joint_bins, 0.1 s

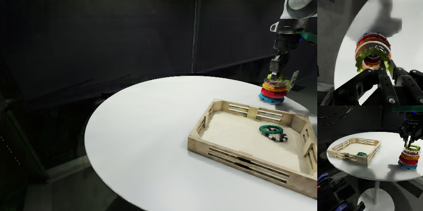R joints -8 13 -8 -116 1 130 -22, 569 -163 117, 0 0 -100, -11 99 0, 14. Camera 281 573 350, 76 -43 -48, -51 -86 -5

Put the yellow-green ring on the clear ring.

128 128 128 128 128 128 128 84
